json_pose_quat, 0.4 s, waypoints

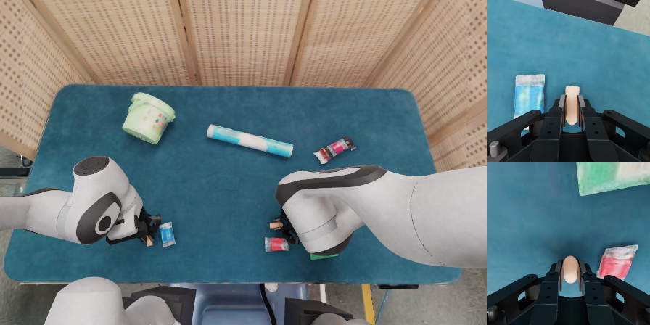R 300 -98 24, -4 43 -90, -100 -10 0, 17. L 228 301 24, -33 -13 -93, -37 93 0, 12. Camera 166 16 846, 37 2 -93, 9 -100 2
{"right": {"position": [0.300, -0.098, 0.024], "rotation": [0.150, -0.721, 0.656, 0.167], "gripper": 0.017}, "left": {"position": [0.228, 0.301, 0.024], "rotation": [0.179, 0.185, -0.966, 0.033], "gripper": 0.012}}

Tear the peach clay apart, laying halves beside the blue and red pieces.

{"right": {"position": [0.300, -0.099, 0.028], "gripper": 0.034}, "left": {"position": [0.228, 0.301, 0.028], "rotation": [0.180, 0.184, -0.966, 0.033], "gripper": 0.030}}
